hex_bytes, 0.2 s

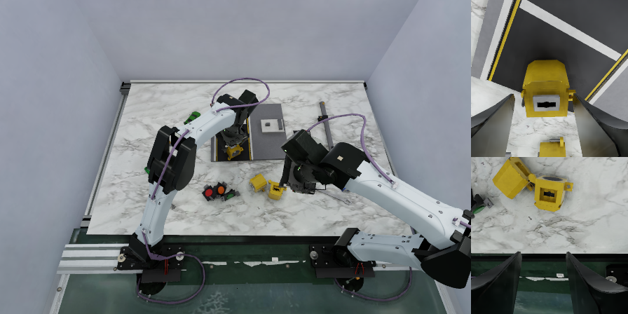R 162 678 283, -13 92 36, 97 20 -15, 46. L -12 785 493, -16 95 27, 86 0 51, 61. Camera 840, 0 87 49, 100 0 0

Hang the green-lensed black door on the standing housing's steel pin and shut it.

7D669890973261FAAC78A96D82C6FC6D7815A00429
